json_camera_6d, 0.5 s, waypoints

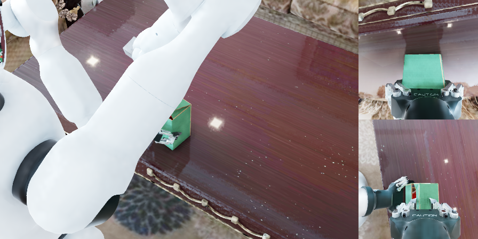R -37 -51 1179, 7 34 94, 66 -72 22, 32. L -27 18 1282, 57 -10 82, -72 -53 44, 89. Camera 1064, 0 -63 -78
{"right": {"position": [-0.037, -0.051, 1.179], "rotation": [-0.748, -0.605, 0.273, 0.661, -0.719, 0.216], "gripper": 0.032}, "left": {"position": [-0.027, 0.018, 1.282], "rotation": [-0.394, 0.839, 0.375, -0.724, -0.535, 0.435], "gripper": 0.089}}

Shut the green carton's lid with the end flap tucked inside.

{"right": {"position": [-0.040, -0.044, 1.183], "rotation": [-0.745, -0.608, 0.276, 0.667, -0.694, 0.270], "gripper": 0.031}, "left": {"position": [-0.027, 0.018, 1.282], "rotation": [-0.393, 0.839, 0.377, -0.724, -0.535, 0.435], "gripper": 0.048}}
